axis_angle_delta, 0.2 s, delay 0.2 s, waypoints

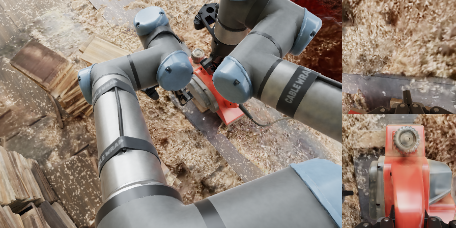R 578 112 148, -1 -1 -100, 47 -88 0, 33. L 523 218 66, -23 -25 -94, 82 48 -32, 0. Camera 194 281 811, 37 -3 -93, -9 -100 0

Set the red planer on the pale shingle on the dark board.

right position: 0.1 0.4 -0.1; rotation: 0.71 -0.70 -0.11 0.8; gripper: 0.0
left position: 0.0 0.0 0.0; rotation: 0.57 0.47 -0.67 0.2
